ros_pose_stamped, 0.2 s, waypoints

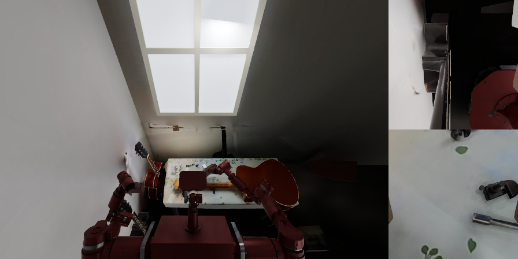R 584 -82 79, 47 33 -82, 60 -80 1, 73. L 343 410 183, 2 0 -100, 0 -100 0, 74. Camera -63 -9 1254, 70 1 -71, 0 -100 0
right_pose: {position: {x: 0.5839, y: -0.0824, z: 0.0787}, orientation: {x: -0.904, y: -0.303, z: -0.288, w: 0.089}}
right_gripper: {position: 0.0730}
left_pose: {position: {x: 0.3430, y: 0.4098, z: 0.1826}, orientation: {x: 1.000, y: 0.000, z: 0.010, w: 0.002}}
left_gripper: {position: 0.0740}

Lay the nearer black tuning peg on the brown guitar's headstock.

right_pose: {position: {x: 0.6214, y: -0.1133, z: 0.0636}, orientation: {x: -0.917, y: -0.226, z: -0.320, w: 0.077}}
right_gripper: {position: 0.0737}
left_pose: {position: {x: 0.3431, y: 0.4097, z: 0.1826}, orientation: {x: 1.000, y: 0.001, z: 0.011, w: 0.002}}
